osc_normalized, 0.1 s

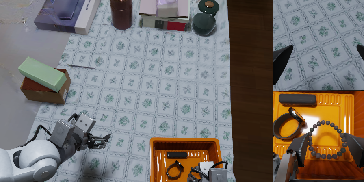R 334 -170 63, 50 9 -86, 18 -98 1, 58. L 419 199 172, 64 -30 -71, -43 -91 0, 98. Camera 92 20 1015, 50 7 -86, 14 -99 0

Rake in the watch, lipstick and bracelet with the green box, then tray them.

[0.001, -0.002, -0.053, 0.000, 0.000, 0.000, 0.03, 0.000, 0.000, 0.000, 0.000, 0.000, 0.000, -1.00]
